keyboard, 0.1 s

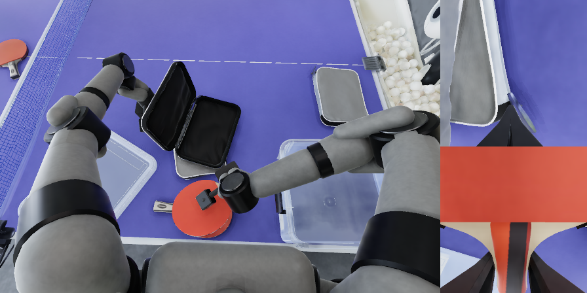R 48 687 184, 17 98 11, -50 -1 87, 30. L -210 709 441, 23 97 -8, -97 23 -6, 0. Camera 775, 0 91 42, 100 0 0

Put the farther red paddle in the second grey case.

R> a1 r1 w13 q1 x30
